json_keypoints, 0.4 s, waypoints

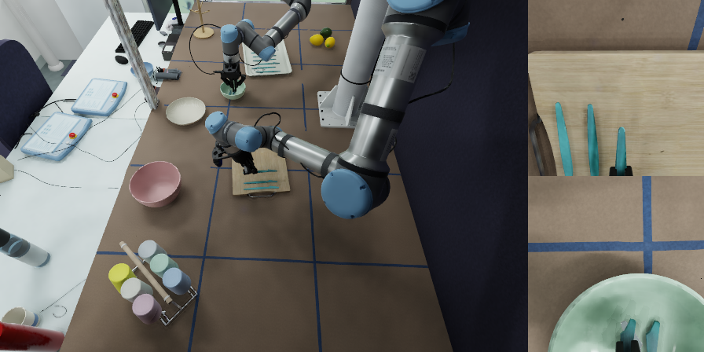R 572 -103 40, 0 0 -100, 100 -1 0, 9. L 438 447 62, -37 -4 -93, 11 -99 0, 9. Camera 375 1115 994, 2 -57 -82, -100 -3 0
{"right": {"points": [571.8, -102.4, 160.2, 557.6, -102.4, 40.2, 587.0, -102.8, 40.3]}, "left": {"points": [482.4, 451.7, 173.6, 439.2, 432.3, 62.4, 436.0, 461.1, 62.4]}}

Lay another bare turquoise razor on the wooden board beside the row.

{"right": {"points": [571.8, -102.5, 160.2, 551.1, -102.5, 40.1, 593.4, -103.0, 40.2]}, "left": {"points": [482.5, 451.5, 167.9, 438.8, 436.5, 56.7, 436.6, 456.4, 56.7]}}
